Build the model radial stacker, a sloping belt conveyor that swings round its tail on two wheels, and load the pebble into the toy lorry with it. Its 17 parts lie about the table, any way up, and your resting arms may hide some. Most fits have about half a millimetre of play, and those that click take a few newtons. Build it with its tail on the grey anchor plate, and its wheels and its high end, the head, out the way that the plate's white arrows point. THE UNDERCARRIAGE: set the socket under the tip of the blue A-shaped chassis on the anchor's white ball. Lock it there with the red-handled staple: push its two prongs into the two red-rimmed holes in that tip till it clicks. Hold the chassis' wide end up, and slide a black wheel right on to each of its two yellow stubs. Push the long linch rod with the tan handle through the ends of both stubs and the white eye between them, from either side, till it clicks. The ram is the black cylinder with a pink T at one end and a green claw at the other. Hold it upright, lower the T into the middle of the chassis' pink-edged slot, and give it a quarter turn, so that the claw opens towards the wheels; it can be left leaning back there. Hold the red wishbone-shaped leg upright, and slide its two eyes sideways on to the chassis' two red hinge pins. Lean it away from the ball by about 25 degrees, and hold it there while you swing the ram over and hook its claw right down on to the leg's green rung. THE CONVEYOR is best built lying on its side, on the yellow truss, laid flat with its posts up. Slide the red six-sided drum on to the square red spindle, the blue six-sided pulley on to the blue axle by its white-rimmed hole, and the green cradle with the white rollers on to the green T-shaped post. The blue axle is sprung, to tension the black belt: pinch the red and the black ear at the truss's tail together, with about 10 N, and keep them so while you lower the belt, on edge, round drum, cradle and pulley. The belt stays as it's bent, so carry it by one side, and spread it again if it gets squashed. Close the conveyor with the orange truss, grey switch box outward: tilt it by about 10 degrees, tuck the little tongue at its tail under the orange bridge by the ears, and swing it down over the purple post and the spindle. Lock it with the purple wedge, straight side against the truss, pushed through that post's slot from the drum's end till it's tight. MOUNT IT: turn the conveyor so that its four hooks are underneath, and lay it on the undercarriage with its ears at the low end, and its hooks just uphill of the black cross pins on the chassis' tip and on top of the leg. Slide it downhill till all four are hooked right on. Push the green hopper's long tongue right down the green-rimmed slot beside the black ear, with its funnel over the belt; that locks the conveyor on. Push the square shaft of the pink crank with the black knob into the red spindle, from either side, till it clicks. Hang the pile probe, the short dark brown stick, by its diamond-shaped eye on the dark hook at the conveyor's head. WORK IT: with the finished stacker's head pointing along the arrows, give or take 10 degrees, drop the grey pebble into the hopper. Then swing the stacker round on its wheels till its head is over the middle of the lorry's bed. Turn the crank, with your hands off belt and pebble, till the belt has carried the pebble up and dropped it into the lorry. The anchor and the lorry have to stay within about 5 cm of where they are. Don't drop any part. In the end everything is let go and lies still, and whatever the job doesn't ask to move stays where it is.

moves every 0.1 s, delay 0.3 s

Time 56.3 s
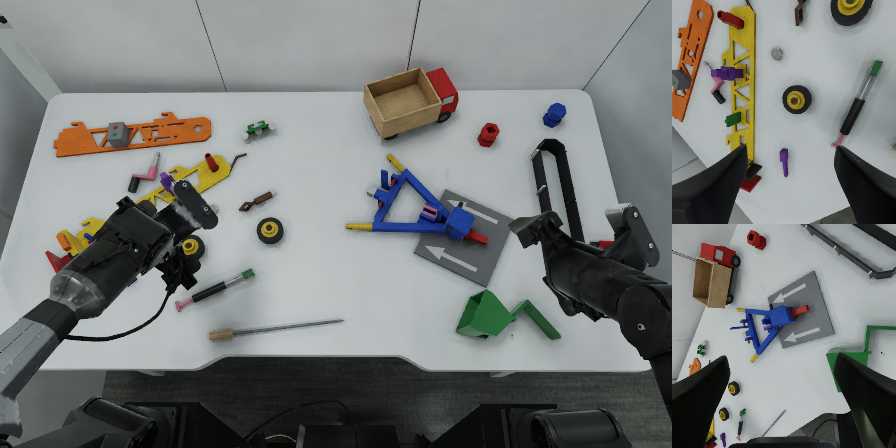C566 R565655307482579559558557442090 L429674319480593531559537428075

R506488488510490487500 L502515509490521513500
R504493494506494492500 L502515509490521513500
R501497499502497496500 L503515509490521513500
R500497500501498498500 L503515509490520512500
